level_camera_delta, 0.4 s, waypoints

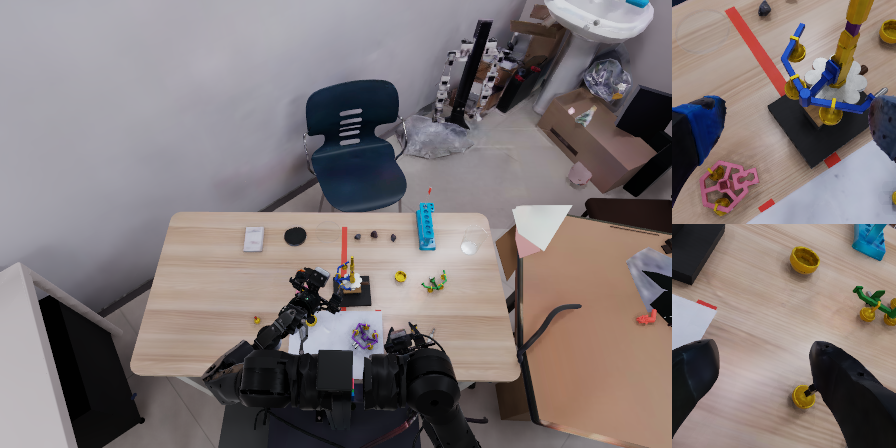R 177 1168 363, -7 34 94, 93 -32 18, 45. L -40 1063 468, 44 49 75, 85 6 -53, 79. Camera 1249, -1 85 53, 100 2 0

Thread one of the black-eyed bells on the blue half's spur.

R527513483475538525499 L500500500500500500501
